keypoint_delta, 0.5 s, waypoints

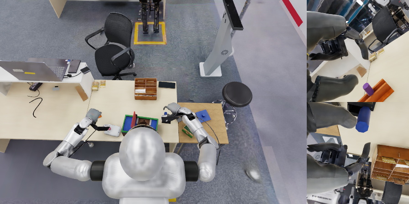R 107 1255 601, -27 96 2, -56 -17 81, 40, tips 47 119 109, 43 169 117, 15 109 55, -1 115 59, -24 114 57. L -419 1236 550, -26 90 36, -47 21 -86, 37, tips 42 -118 95, 44 -152 129, 17 -105 64, 1 -110 63, -23 -110 63. Camera 1402, 0 88 48, 100 0 0

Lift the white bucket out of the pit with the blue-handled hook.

R499531500499500503503502496t500500500i500499500l500500500 L500500500498501496502499504t500500500r500500500
